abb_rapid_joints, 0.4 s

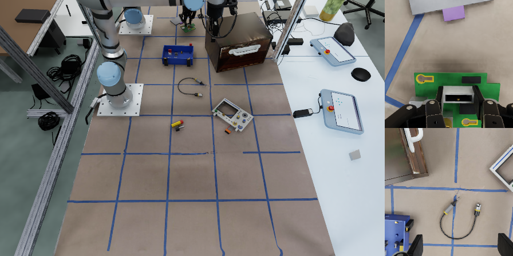R joints 91 -84 83 -89 -91 -1, 538 -232 342, -3 -2 -100, 5 -100 2, 88. L joints -78 -94 -135 -41 88 -108, 406 320 49, 0 0 -100, 86 50 0, 38. Camera 436 -1136 1006, 0 49 -87, 100 -1 0
T_ROB_R: MoveAbsJ [91.3,-83.9,82.7,-89.0,-90.9,-1.2], vmax, fine, tool0;
T_ROB_R: g_MoveTo 87.8;
T_ROB_L: MoveAbsJ [-77.6,-93.9,-135.0,-40.7,87.9,-108.2], vmax, fine, tool0;
T_ROB_L: g_MoveTo 38.4;

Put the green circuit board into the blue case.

T_ROB_L: MoveAbsJ [-81.8,-87.7,-130.9,-51.4,88.2,-91.4], vmax, fine, tool0;
T_ROB_L: g_MoveTo 0.0;
